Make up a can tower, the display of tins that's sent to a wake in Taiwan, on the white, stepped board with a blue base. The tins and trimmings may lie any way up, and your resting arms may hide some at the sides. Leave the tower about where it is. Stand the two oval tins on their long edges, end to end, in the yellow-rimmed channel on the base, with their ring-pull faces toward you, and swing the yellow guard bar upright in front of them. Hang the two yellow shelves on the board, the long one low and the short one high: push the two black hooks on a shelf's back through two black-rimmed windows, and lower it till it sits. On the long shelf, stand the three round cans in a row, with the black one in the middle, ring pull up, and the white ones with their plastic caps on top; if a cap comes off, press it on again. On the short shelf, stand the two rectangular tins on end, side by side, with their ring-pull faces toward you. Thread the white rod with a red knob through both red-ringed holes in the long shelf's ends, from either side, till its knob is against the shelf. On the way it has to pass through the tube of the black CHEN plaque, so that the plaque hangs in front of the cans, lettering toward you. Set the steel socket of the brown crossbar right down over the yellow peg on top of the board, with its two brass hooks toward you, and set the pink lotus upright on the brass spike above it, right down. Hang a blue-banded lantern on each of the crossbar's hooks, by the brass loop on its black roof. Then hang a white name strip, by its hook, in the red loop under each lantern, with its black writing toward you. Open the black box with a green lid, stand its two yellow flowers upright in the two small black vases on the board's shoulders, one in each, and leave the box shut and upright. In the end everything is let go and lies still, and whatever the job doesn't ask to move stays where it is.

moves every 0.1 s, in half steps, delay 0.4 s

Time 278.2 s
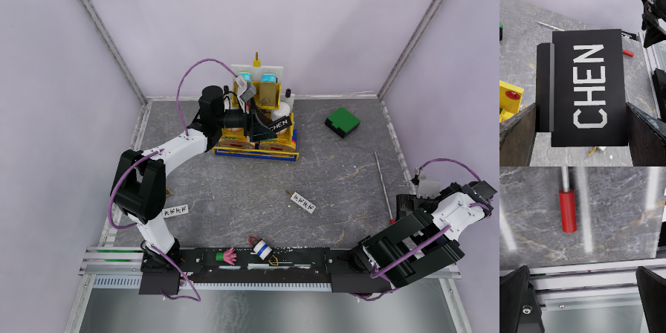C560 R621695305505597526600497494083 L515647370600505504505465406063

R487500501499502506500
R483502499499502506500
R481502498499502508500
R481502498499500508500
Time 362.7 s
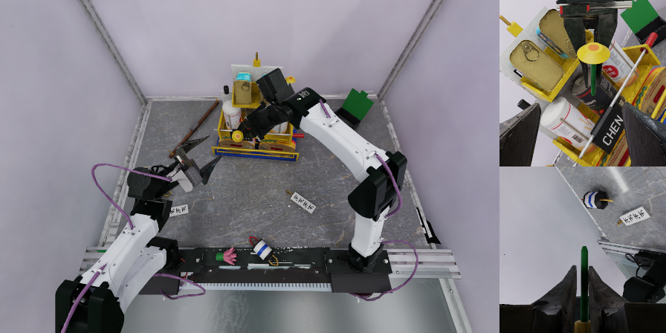C560 R483647363437573526551565444006 L471636347585479549549567444062

R491484491499496506495
R497490497
R503494499
hold
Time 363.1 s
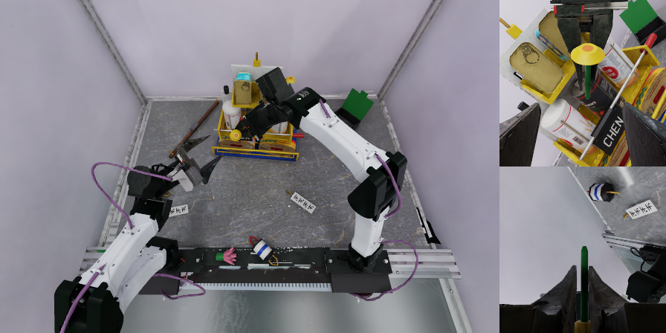C560 R481645362433570525550567444006 L471636348585480549548568444062

R504502502
R504502502
R504502502
R504502502
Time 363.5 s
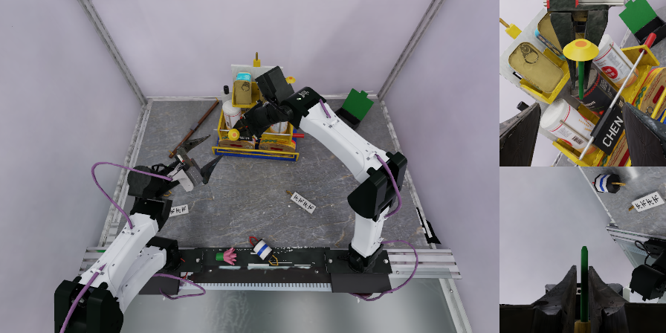C560 R480643362431568523549568445006 L471636347585480549548567444062

R504502502
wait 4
L507492514502494496508
L513484530504486495508
L527476536507486494506
L536474542507488494500
L538480541504490495500
L538480537503492497500
L536486523503498499500
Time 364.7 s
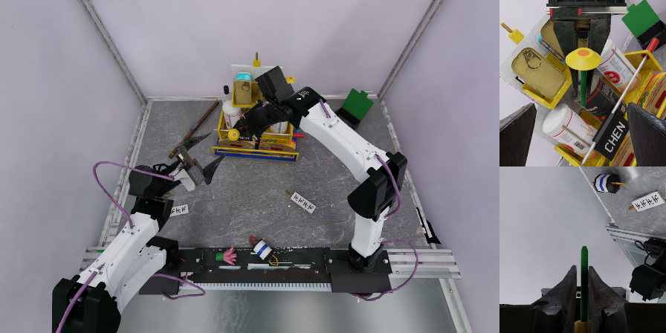C560 R480643361431569523549568445006 L473634348584478549549568445069

L535490509502504501500
L524500506
L512504503
L503502503
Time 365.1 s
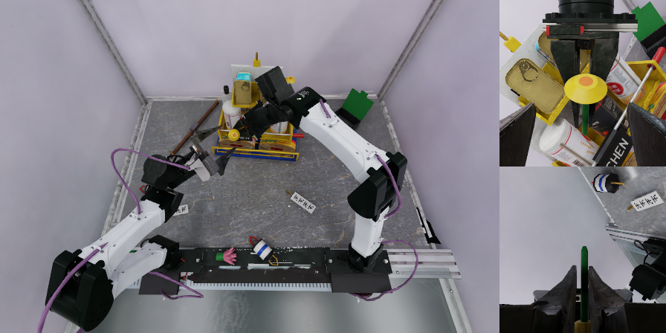C560 R480643361431569523549567445006 L481633353584478550550567445069

hold
hold
L501500503500500500460
L501500503500500500460
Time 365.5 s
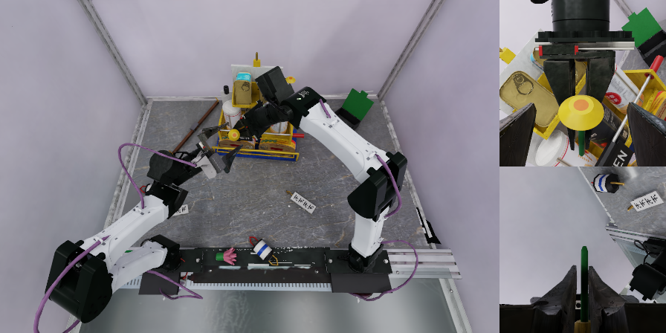C560 R480643361431569523549567445006 L485632354585479548549567444069

L501500503500500500460
L499500502500500500467
L499500502500500500468
L499500502500500500468
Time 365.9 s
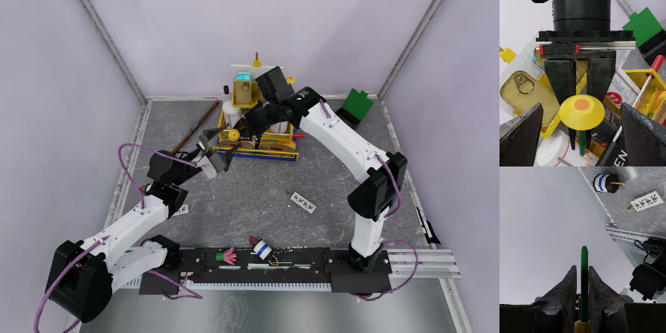C560 R480643361431569523549568445006 L485632354585479549549567444046

hold
hold
hold
hold
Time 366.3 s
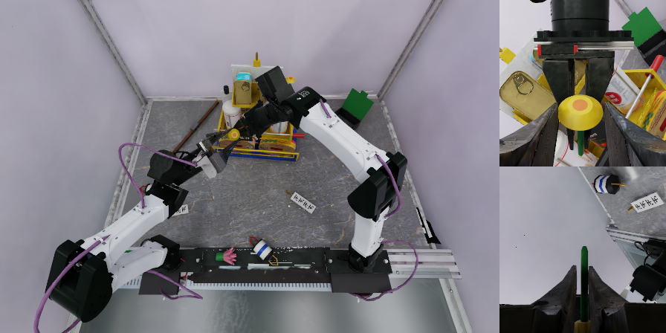C560 R480643362431569524549568445006 L485632354585479548549567444033

R499500497500500500524
R499500497500500500524
R501500498500500500521
hold
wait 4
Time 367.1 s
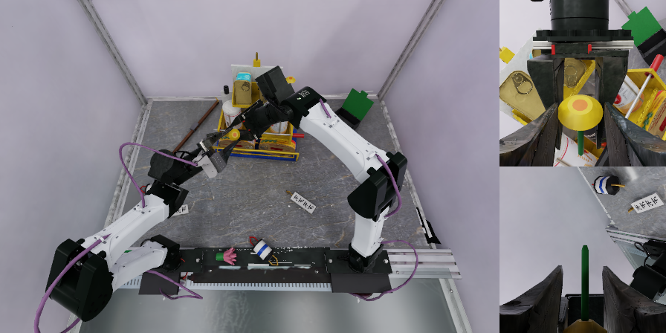C560 R480643362432569524549568445028 L485633354585479548548567444033

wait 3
R523486502503498499540
R549470504504496500540
R563462522522506499540 L501498498
R573452542539518500518 L501500498498502499490
R578448537553526500513 L500500520483504494490
R578448535559528500500 L497500540469506491490
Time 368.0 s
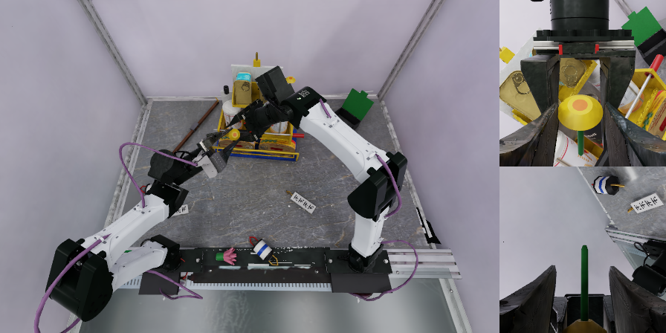C560 R480643362432569524549567445052 L485633354585479548548567444033

R582454532561530501500 L492490576457504487490
R588458533561532501500 L489494598447500487490
R592464528564534500500 L486486619440498486490
R593464522564536500500 L483480631435498484490
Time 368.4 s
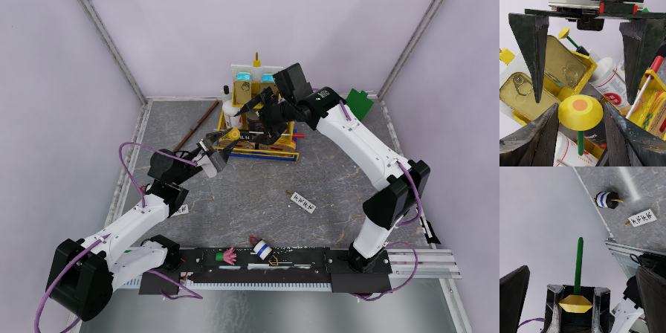C560 R491638363434566536547574451083 L485631355585478548549566443033

R598466516568536500500 L481474640433498483490
R603466511568538500500 L477476643431496482490
R609470505570540501500 L480486633434496481490
R612470500572542500500 L481494625434496481490
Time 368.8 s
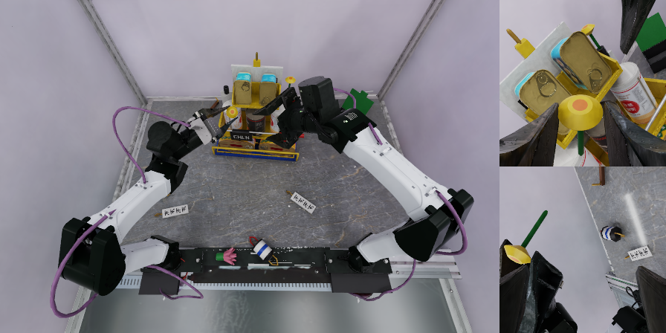C560 R505635362441554560542584465083 L483623371583480553554553435033

R615474493572542500500 L479510615437496480490
R618476485572542500500 L479518611437494480490
R621478480572540500500 L474542596440490477490
R619480475572540500500 L473560584443488476490
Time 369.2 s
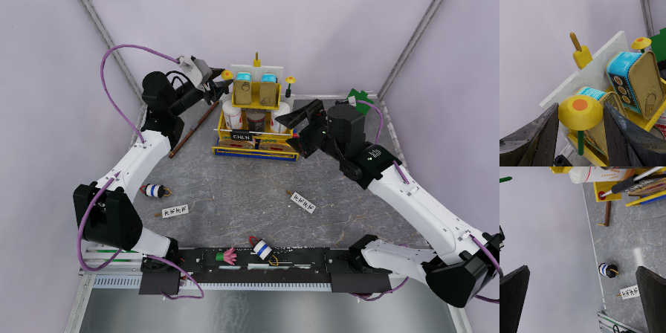C560 R520635358452535580539591484083 L480611395579484559561534428033

R606482473567534497500 L476588557452488481490
R592484471563528497500 L479598541462490483490
R576482477554522498500 L488594517475494491490
R562490480546516496500 L497586503484498497490
